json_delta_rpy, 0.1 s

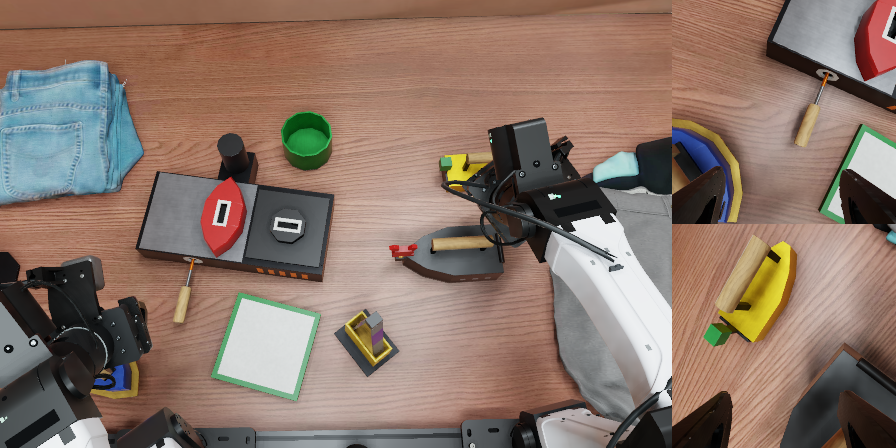R 335 -205 145, 44 -7 -89, -74 -60 -32, 56. L 169 305 179, 52 1 -85, 21 -97 12, 62. Camera 25 31 893, 34 -1 -94, -3 -100 0

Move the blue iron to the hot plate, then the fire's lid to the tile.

{"right": {"position": {"x": 6.6, "y": 3.3, "z": -2.3}, "rotation": {"roll": 2.2, "pitch": 3.0, "yaw": -1.4}, "grip": 0.54}, "left": {"position": {"x": -3.1, "y": 6.5, "z": 0.0}, "rotation": {"roll": -0.8, "pitch": 3.3, "yaw": 1.8}, "grip": 0.59}}
